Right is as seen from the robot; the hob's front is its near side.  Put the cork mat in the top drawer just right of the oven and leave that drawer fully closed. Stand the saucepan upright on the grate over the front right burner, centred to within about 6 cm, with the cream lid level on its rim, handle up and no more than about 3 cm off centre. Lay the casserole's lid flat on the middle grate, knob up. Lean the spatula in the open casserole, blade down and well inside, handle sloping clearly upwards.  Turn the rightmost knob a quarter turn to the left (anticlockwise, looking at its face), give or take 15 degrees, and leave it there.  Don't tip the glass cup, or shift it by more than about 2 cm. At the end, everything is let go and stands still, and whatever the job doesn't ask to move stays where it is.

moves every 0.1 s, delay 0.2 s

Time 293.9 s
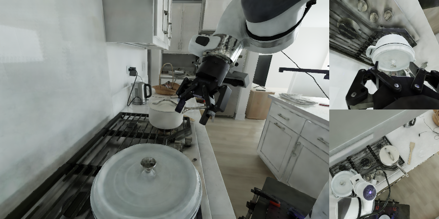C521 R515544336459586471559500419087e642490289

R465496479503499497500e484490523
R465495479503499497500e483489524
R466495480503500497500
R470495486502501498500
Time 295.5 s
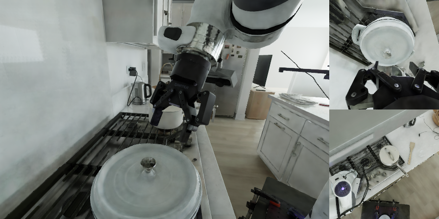C521 R501544316468590471565499424087e636487296

R484495505
R484495505
R484495505
R484495505
R484495505
R484495505
R486496505
R491497504
R495498503
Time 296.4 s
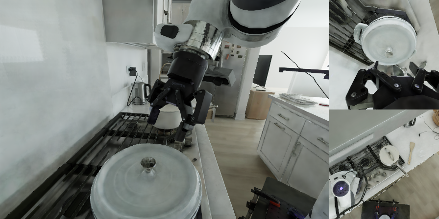C521 R498543317467590473564500423087e635487297

R498499502
hold
hold
hold
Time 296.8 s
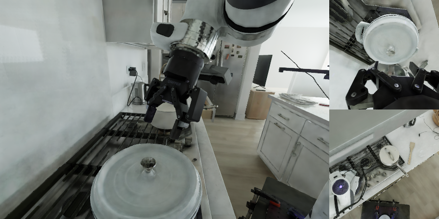C521 R497542318467590472563500423087e633486299

R497512499501500500478
R494523496501500500478
R492535493500500500482
R492543492500500499491
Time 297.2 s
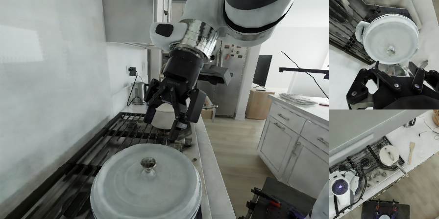C521 R496543317467590473563500423078e633486299

R493541494
R495536495
R495531496
R496528497
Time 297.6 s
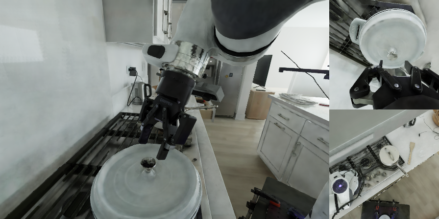C521 R493553314467591473564500423064e630486301

R498521499
R501514501
R502509502501501500460
R503506503501501500460
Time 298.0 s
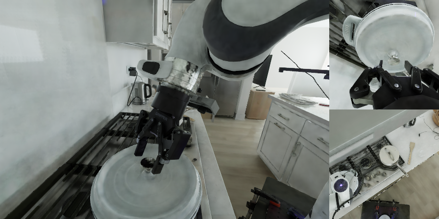C521 R491560313468590472564499423064e628485303

R503506502501501500460
R504506502501501500460
R504506502501501500460
R504506502501501500465
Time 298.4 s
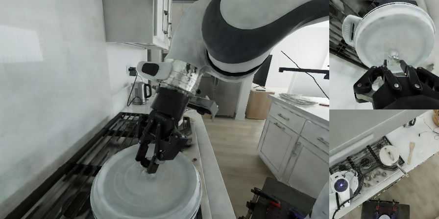C521 R490560313467590472564499423039e628485303

R504506502501501500465
R504506502501501500465
R504506502
R504506502
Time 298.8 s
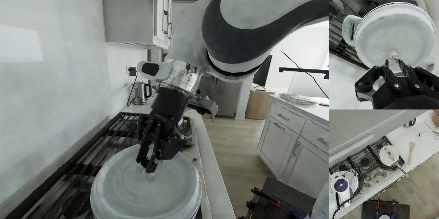C521 R490560313467590472564499423035e628485303

R504506502
R504506502
R504496502
R504485502
R503470502
R503455502
R499446512500504499490
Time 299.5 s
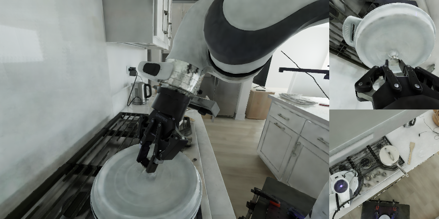C521 R491560313466590473563500422035e629486302

R495437522500508499490e501499504
R489441535500513500490
R480447543500517502490
R477453539499516503490
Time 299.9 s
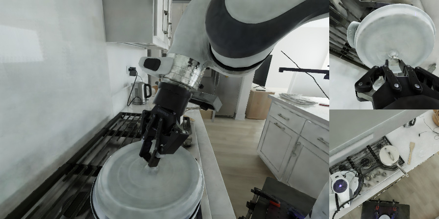C521 R492557316468592476558499419035e629486302

R473458540499517504490
R468460540498518505490
R467461536498517505490
R465461537498517506490
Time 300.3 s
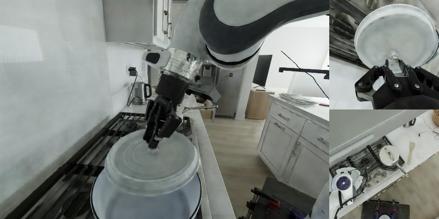C521 R491556330466593484542500409035e627486303

R463460540498518506490
R463459537499517506490
R462458540498517506490
R462458542498518506490
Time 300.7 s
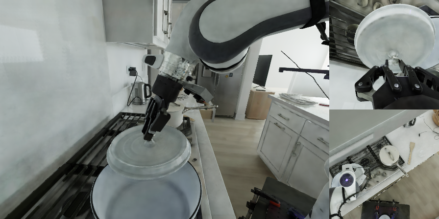C521 R487557341464593491524500403035e624485306

R463458540498517507490
R463459544498518507490
R462460546498518507490e487499557
R464459544498517507490e488500559
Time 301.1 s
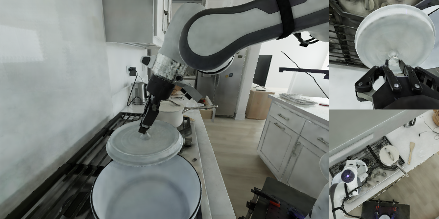C521 R483558352463593499505501400035e619485313

R463460547498518507490
R462462550497519507490
R463462548497518508490
R463466551497519508490
